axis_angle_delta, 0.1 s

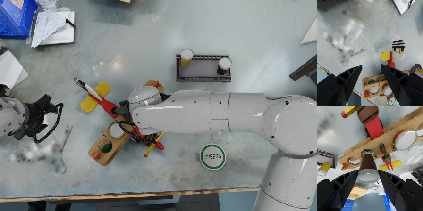R 441 66 224, 45 18 -87, -34 94 2, 52. L 380 339 237, 24 -11 -96, 74 -62 26, 59. Camera 120 6 1026, 34 -2 -94, -5 -100 0

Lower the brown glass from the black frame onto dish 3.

right position: 0.1 0.0 -0.7; rotation: -0.84 0.54 0.12 0.1; gripper: 1.1
left position: 0.0 0.0 0.0; rotation: 0.95 0.23 0.20 0.1; gripper: 6.0
